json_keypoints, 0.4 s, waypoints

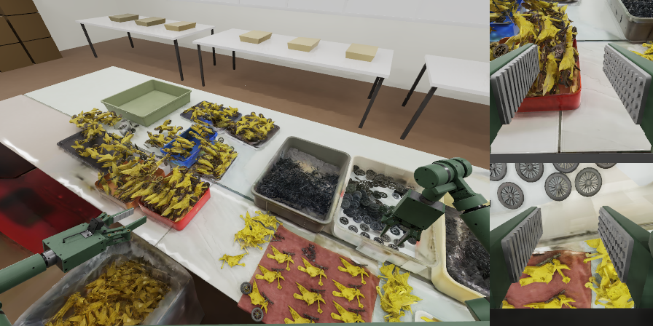R 488 -544 128, -1 0 -100, -63 -78 0, 47. L 500 335 249, 78 -47 -41, -52 -85 0, 51. Base. Camera 112 1 834, 74 -2 -67, -1 -100 1
{"right": {"points": [489.3, -544.0, 248.1, 509.4, -518.0, 128.0, 467.3, -569.8, 128.3]}, "left": {"points": [406.7, 392.2, 298.4, 481.5, 304.9, 248.9, 518.7, 365.7, 249.1]}, "base": [0.0, 0.0, 0.000]}

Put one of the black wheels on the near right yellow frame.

{"right": {"points": [508.4, -620.2, 209.8, 525.1, -590.9, 89.9, 492.0, -649.0, 89.7]}, "left": {"points": [406.5, 391.7, 298.7, 481.4, 304.1, 249.3, 519.0, 366.2, 249.5]}, "base": [-0.1, 0.0, 0.000]}
